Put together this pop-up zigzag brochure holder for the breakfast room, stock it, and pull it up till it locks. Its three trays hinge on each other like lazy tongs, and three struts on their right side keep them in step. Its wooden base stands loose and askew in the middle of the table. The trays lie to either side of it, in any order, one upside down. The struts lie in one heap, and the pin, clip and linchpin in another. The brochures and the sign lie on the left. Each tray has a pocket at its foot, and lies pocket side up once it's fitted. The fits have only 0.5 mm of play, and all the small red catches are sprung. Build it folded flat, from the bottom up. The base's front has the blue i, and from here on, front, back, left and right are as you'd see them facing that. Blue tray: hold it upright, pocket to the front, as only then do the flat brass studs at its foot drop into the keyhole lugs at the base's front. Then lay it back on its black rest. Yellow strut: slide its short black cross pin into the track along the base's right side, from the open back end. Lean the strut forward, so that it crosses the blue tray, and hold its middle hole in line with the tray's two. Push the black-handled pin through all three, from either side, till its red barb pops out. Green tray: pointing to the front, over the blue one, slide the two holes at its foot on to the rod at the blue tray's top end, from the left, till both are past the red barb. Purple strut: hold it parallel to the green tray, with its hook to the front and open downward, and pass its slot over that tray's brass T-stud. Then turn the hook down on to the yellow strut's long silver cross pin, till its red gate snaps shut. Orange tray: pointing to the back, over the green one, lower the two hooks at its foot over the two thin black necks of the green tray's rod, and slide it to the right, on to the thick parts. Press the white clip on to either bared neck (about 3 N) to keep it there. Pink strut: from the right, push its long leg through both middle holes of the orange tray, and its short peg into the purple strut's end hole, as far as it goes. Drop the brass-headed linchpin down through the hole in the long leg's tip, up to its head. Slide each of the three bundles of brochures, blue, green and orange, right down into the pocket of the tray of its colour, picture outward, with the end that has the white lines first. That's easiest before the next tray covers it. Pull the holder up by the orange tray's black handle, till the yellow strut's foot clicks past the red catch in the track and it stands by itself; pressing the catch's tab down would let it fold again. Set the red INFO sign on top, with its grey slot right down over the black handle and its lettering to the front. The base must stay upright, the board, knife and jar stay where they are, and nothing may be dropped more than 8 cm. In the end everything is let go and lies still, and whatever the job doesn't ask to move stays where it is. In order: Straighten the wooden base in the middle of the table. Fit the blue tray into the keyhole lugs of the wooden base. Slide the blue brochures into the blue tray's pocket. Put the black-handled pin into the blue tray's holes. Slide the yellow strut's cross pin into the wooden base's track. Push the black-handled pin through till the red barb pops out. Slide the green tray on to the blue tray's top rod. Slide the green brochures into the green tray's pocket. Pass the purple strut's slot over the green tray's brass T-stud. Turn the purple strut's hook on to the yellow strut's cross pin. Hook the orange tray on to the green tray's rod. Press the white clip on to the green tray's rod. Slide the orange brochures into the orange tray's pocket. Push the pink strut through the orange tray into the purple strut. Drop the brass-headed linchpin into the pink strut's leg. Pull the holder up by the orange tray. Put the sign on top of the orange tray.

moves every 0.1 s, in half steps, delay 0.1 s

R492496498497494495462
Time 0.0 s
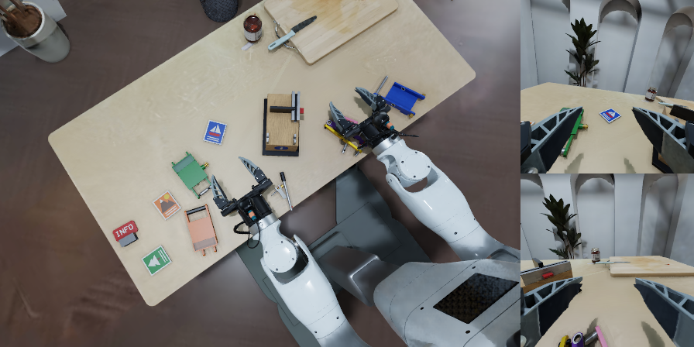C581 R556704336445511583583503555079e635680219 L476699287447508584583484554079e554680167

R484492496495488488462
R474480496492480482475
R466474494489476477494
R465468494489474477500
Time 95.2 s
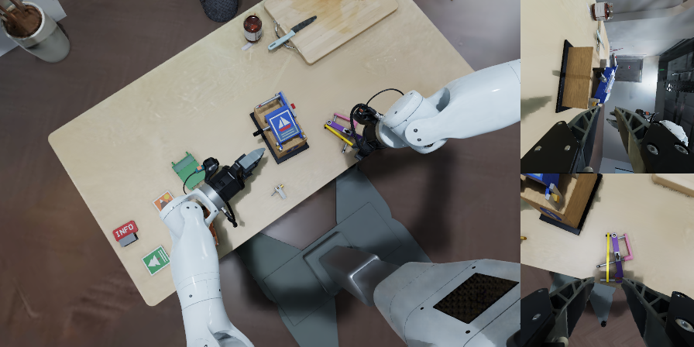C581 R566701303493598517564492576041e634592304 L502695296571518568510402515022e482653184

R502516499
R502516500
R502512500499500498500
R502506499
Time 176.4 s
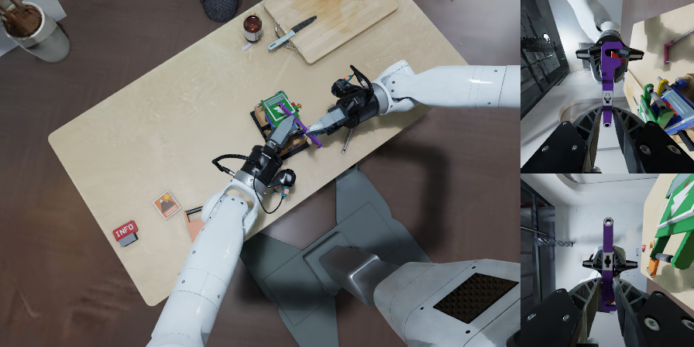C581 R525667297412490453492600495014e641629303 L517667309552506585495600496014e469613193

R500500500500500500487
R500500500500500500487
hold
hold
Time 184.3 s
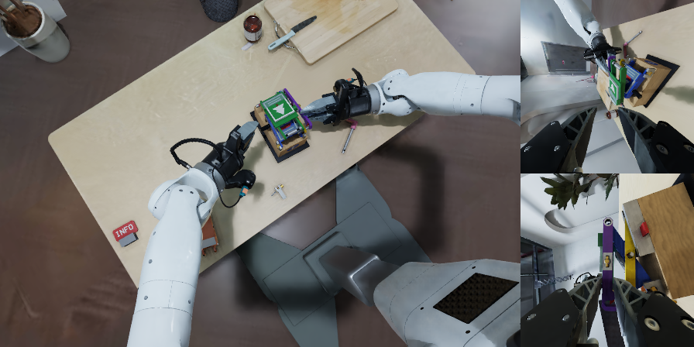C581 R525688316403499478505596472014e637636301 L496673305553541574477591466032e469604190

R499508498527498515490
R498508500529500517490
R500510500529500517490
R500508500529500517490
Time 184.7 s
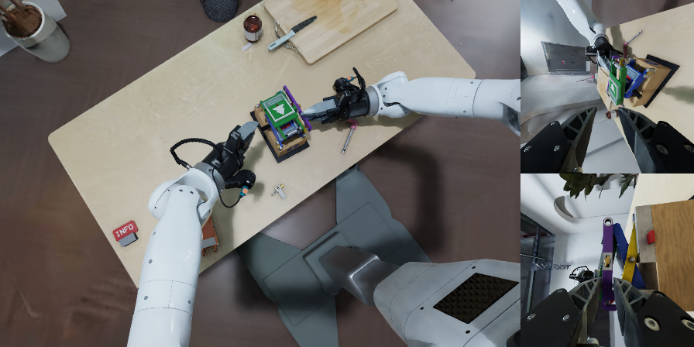C581 R526690316403493476494600495014e634640300 L496673305553541574477591466032e469604190

R500506500525500514490
R500506500521500513490
R498504501518500511490
R498506500516500510490
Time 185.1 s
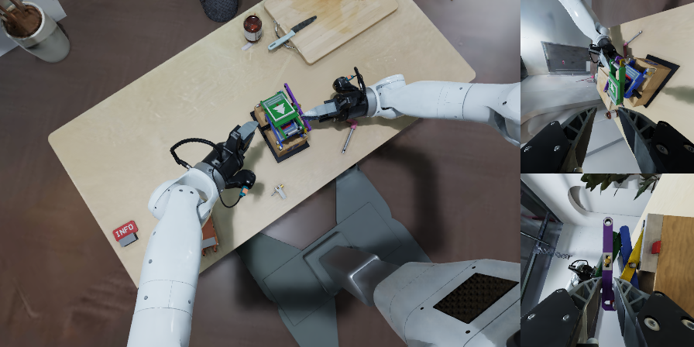C581 R526692316404488475485598512014e631643299 L496673305553541574477591466032e469604190

R498504500516500510490e490520489
R500504502515500508490
R498502501512500509490
R498502500512500509490
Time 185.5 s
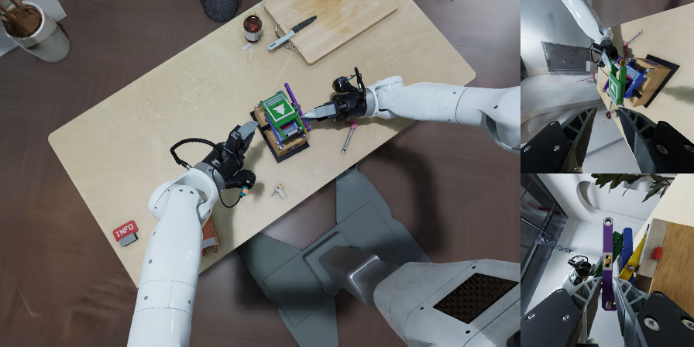C581 R525693316405486473479595522014e629646298 L496673305553541574477591466032e469604190

R500502500507500504490
hold
hold
hold
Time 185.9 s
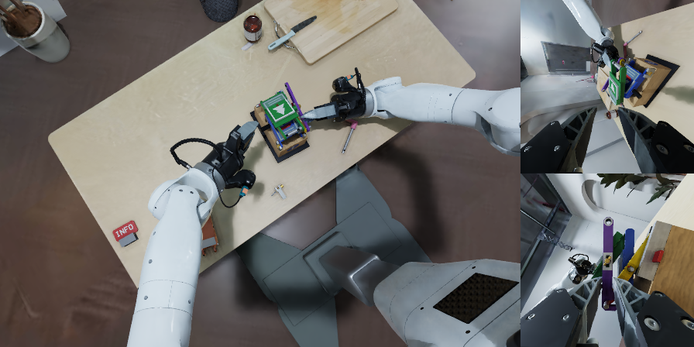C581 R525693316405485473478594525014e627647297 L496673305553541574477591466032e469604190

R500498500502500500514
R500498500500500500508
R500498500500500500506
hold
hold
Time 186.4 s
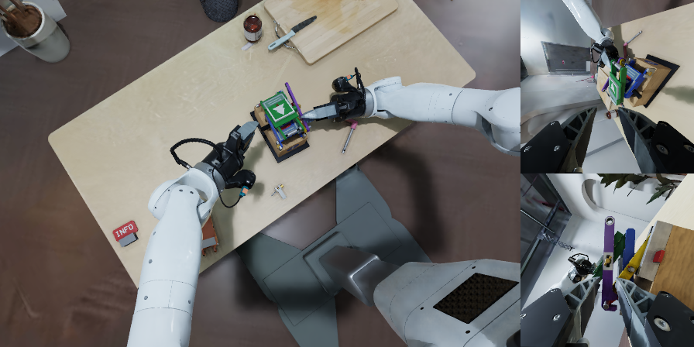C581 R525693316405485473478594526022e627647298 L496673305553541574477591466032e469604190

hold
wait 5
R523504508 L491508486494506507540
R548508514 L482514471489510512540
R565502514509494490500 L467520457483512519532
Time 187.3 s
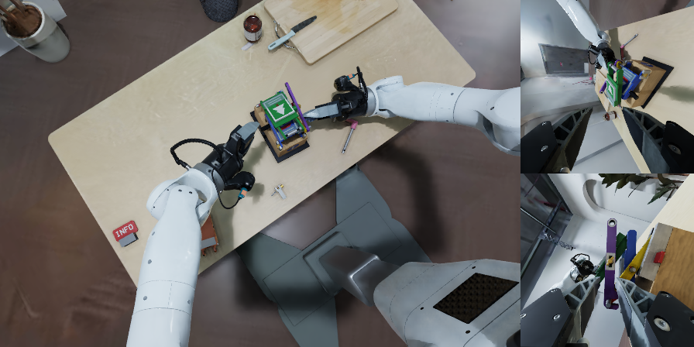C581 R528692317405484473477594526022e629646298 L496675303555545571473589464056e469604190

R567490504517486481500 L461524447480514522513
R542478506513490487500 L469514466488510516500
R533470498514488485500 L469514466488510516500
R542464488517484479500e560444506 L465524450481516520500
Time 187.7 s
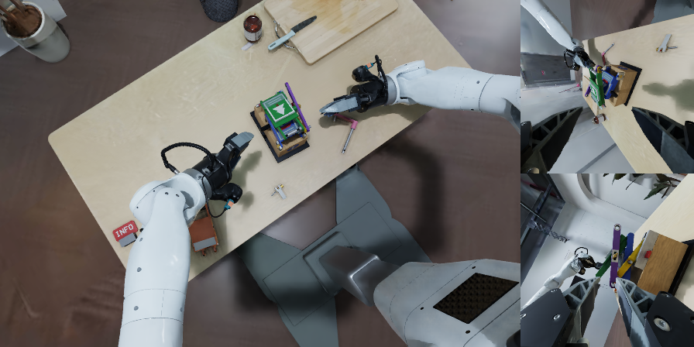C581 R539691318406497465484593533022e638638300 L490679294554559560459581457078e469601188

R533464502515490487500e549460502 L472514464486510515500
R528458496515490489500 L471514466488510516500
R534456488519484482500 L467522451483516521500
R529460499513490487500 L472516464486510515500
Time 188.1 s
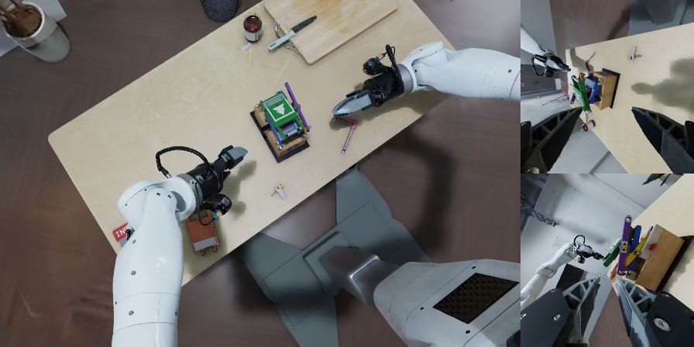C581 R546684316411513457492590543022e648629301 L484683285551572547445569454078e470599187

R526462494513488487500 L472516464486510515500
R538462487519484480500 L467524451481516520500
R527460498515490487500 L472516464486512515500
R519466496513492489500 L473514467488512516500
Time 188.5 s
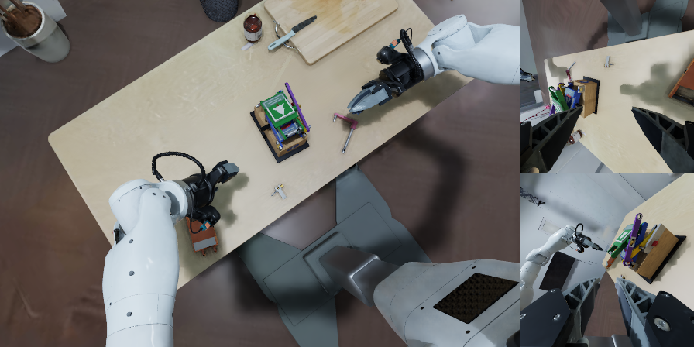C581 R553675316417529452498584554022e655619300 L478688275545583532432555452078e470597188

R527472490514490485500 L467524451483516521500e506474516
R519472496510492492500 L474516465486510515500e507470520
R513480497508494494500 L472516462484512517500
R515484496506494491500 L465522450481516520500
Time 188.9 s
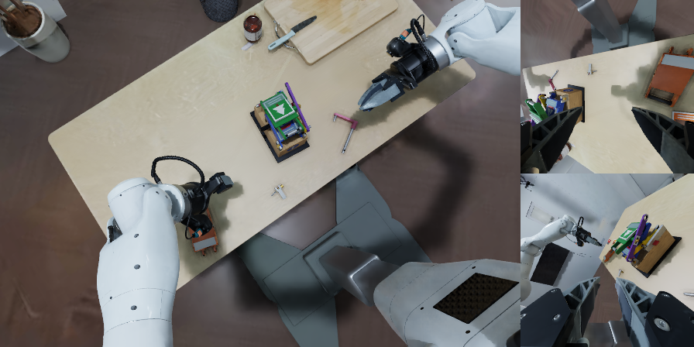C581 R558671314423539450501580560022e659614298 L472692267537591518422541454078e471593191

R511486498505496495500 L474518463486510515500
R504494499 L474518465486510515500e511472523
L469524451483516521500e515468532
L474518461486514517500
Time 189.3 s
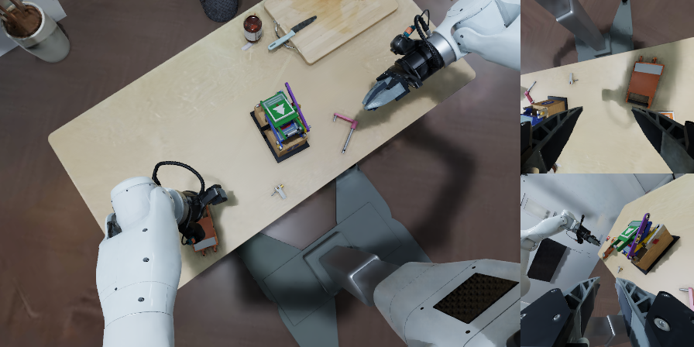C581 R559669314424541450502579562022e660613298 L466697258526597504413525458078e472590194

L478518462487512513500
L473522459484514517500
L477522459484512515500e516476537
L485518468487510511500e520472544
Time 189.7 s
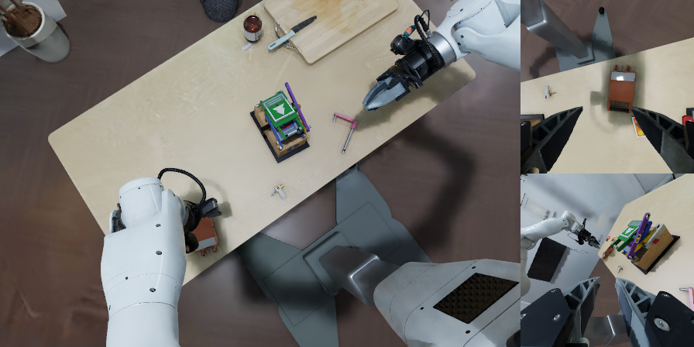C581 R559669314424542449502579562022e660613298 L461701250516598493408513463078e474587198

L480514471488510514500
L485514476491508510500
L490512481492506506500e517486533
L495514486495504503500e519484540
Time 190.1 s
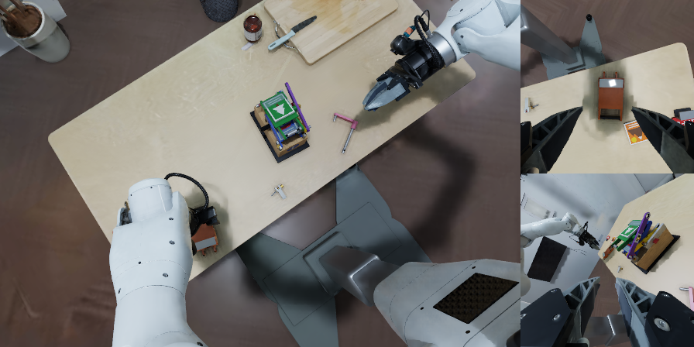C581 R559669314424542449502579562022e660613298 L459704246509599486406504468078e477584204

L495512488497504505500
L496512491
L500514492
L499516494498500501500e514496534
